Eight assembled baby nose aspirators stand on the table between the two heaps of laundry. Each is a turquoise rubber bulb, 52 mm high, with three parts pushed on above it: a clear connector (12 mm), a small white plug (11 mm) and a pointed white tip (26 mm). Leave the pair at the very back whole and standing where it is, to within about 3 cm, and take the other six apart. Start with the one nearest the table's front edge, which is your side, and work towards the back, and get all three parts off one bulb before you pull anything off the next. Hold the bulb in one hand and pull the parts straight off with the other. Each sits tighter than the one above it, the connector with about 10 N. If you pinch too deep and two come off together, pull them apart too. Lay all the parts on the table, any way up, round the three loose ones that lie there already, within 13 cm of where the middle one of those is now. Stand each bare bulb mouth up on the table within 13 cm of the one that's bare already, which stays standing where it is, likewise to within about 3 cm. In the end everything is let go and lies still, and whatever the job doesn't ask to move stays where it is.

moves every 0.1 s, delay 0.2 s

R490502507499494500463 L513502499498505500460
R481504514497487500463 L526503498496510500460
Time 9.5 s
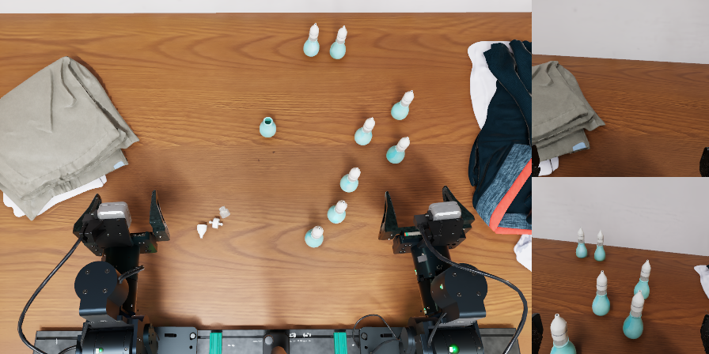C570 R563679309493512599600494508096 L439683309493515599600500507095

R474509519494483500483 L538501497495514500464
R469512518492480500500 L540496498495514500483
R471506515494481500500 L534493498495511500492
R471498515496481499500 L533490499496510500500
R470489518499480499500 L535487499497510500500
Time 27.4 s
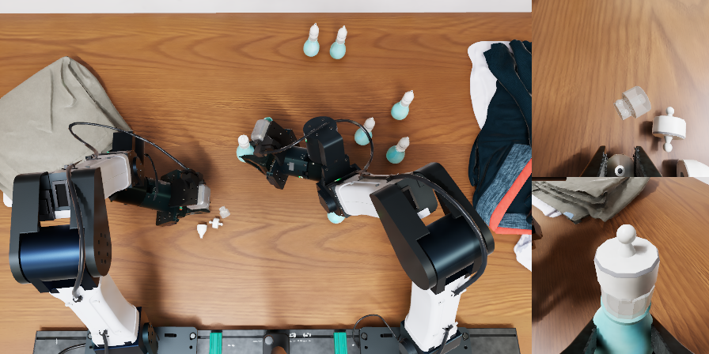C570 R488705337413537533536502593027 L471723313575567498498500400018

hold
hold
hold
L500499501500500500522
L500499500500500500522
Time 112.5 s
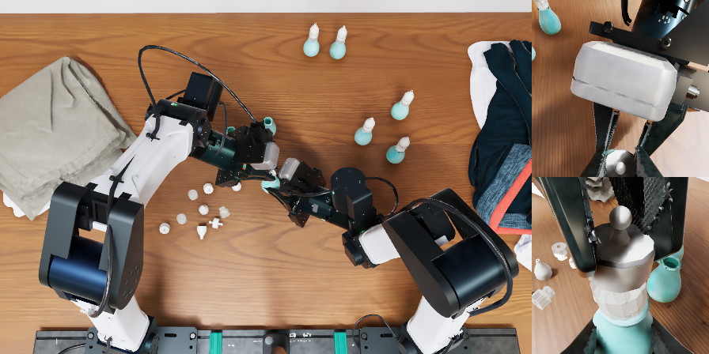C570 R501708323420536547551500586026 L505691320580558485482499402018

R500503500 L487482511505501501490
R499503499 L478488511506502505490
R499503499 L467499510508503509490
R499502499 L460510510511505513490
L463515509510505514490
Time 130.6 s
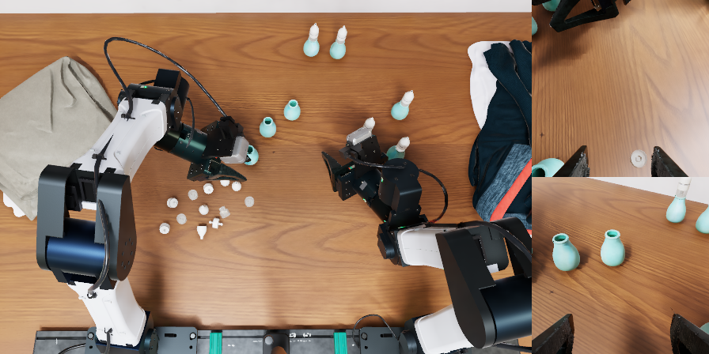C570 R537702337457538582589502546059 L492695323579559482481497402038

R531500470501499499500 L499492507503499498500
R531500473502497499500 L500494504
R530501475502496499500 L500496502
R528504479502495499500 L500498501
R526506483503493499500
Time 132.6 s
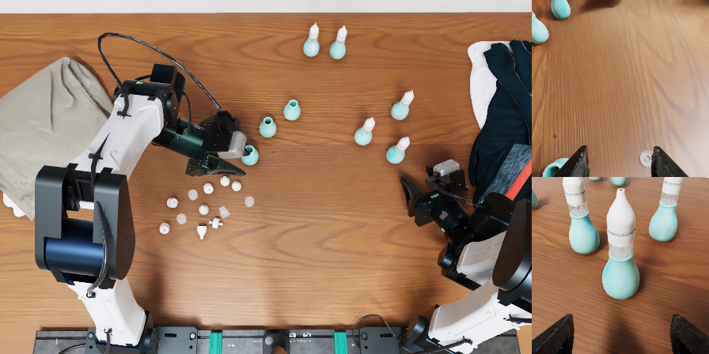C570 R576713329465539585593503537059 L491693326580557485481500402038

R493496499502496500500
R493495499502496500500
R493495499502496500500
R493496499502496499500
R494496499502496499500
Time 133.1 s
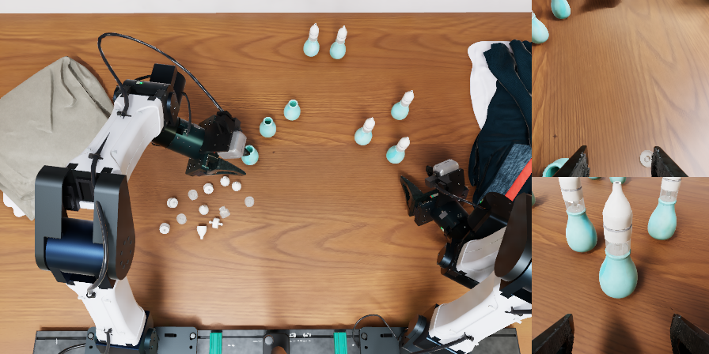C570 R576714329465538585593503537059 L491693326580557485481500402038

R496496499502497499500
R497496499
R498497500
R499498500
hold
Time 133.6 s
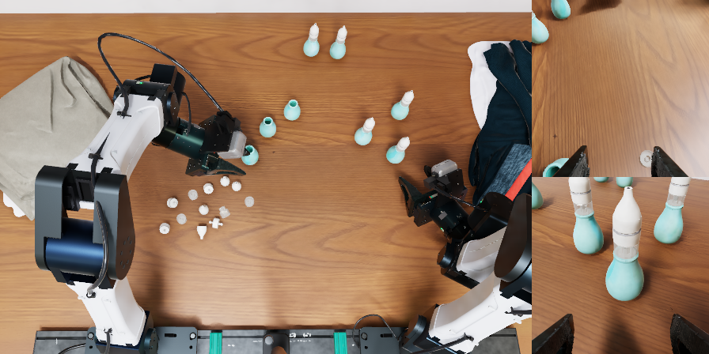C570 R575713329462537585592502540059 L491693326580557485481500402038

hold
hold
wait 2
R496505510
R492510520
R492517526
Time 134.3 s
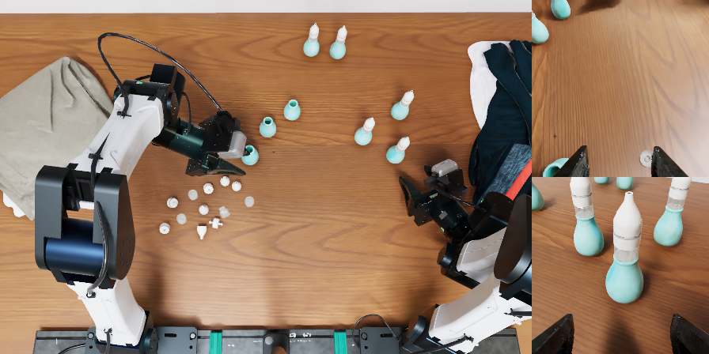C570 R574712330462536585591500541059 L491693326580557485481500402038

R496520524496504502500
R499518521496505502500
R501515518497505502500
R502514515497505501500
R503512510497505501500
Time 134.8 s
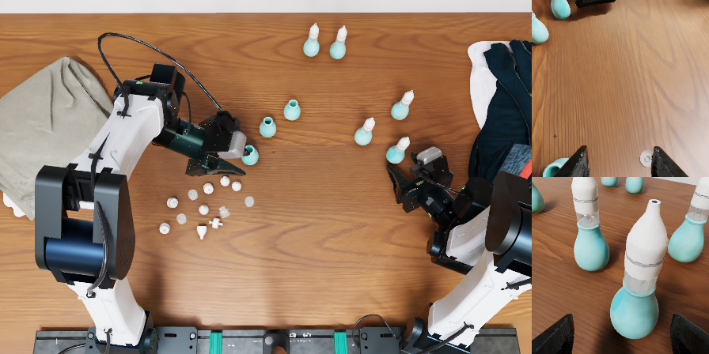C570 R569716338459535584590499544059 L491693326580557485481500402038

R502510509497505501500
R502510509497504501500
R502511510497504501500
R502512510498504501500
R501513510498504501500
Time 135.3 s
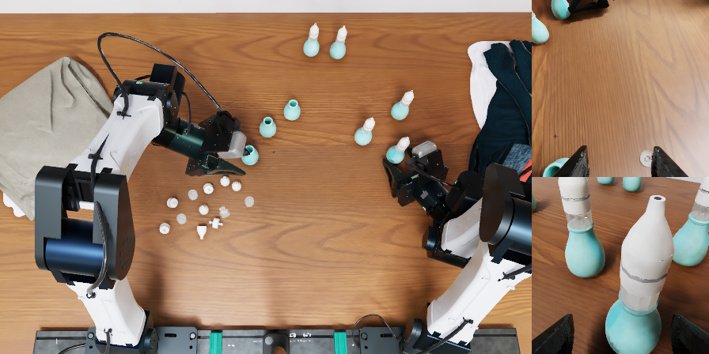C570 R568718341460536584590500543059 L491693326580557485481500402038

R502511508497503501500
R503509505497503501500
R504508503497503501500
R504508502497503501500
R504508502497503501500
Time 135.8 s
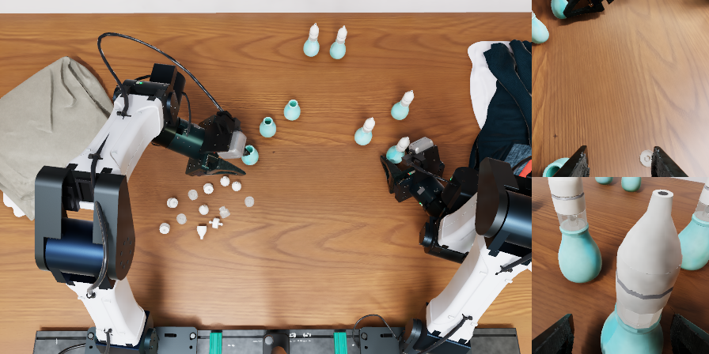C570 R568719343460536585590500543059 L491693326580558485481500402038

R504508502497503501500
R503507502498503501500
R502506501498502501500
R501503501
hold
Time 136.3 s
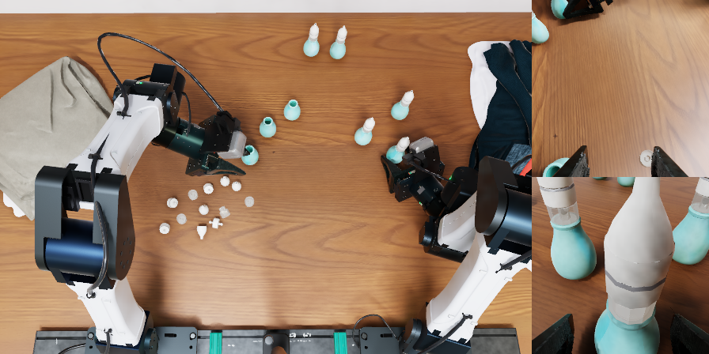C570 R569721344462538585592501540059 L491693326580558485481500402038

hold
hold
hold
R500500500500500500460
R500500500500500500460
R500500500500500500479
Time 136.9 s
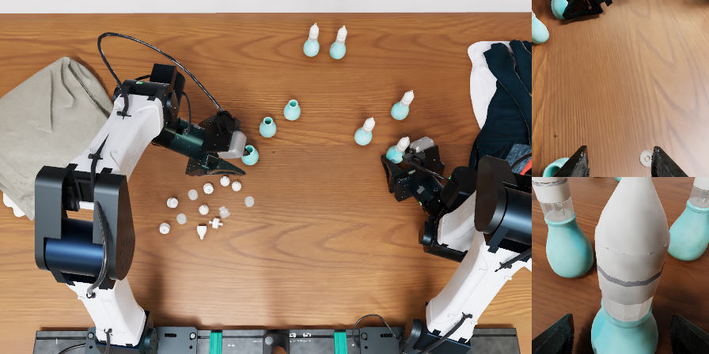C570 R569721344463538585592502540039 L491693326580558485481500402038

R500500500500500500489
R500489500500499500490
R500478499500498500491
R492470497502495500491
R484464496505492499490
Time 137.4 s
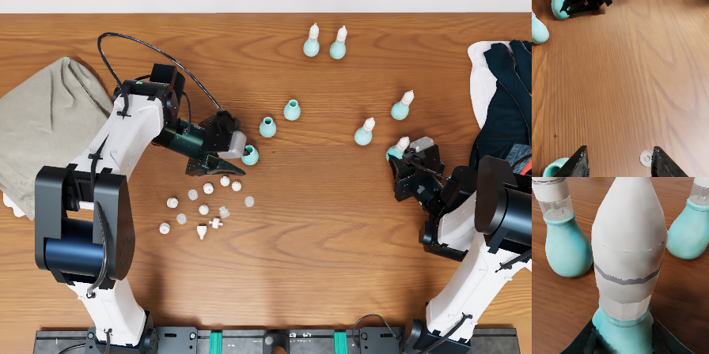C570 R569721344462541583592504540027 L491693326580558485481500402038

R470470491504489499490
R459478485503487499490
R459484483503487499490
R459489482502488500490
R459491482501488500490
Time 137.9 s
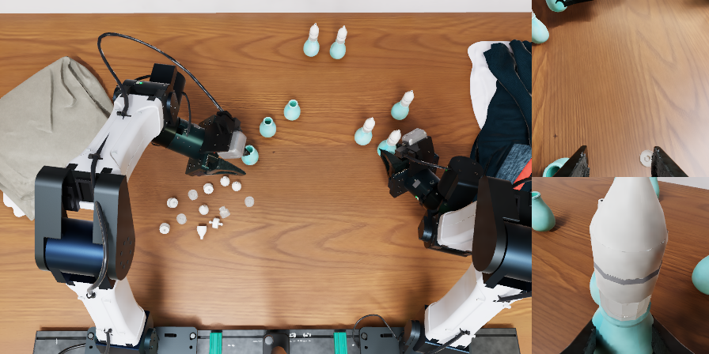C570 R558711342453538580587503550027 L491693326580558485481500402038

R458492482501489500490
R460492483502490500490
R461494483501491500490
R463494484501491500490
R463493485502491500490
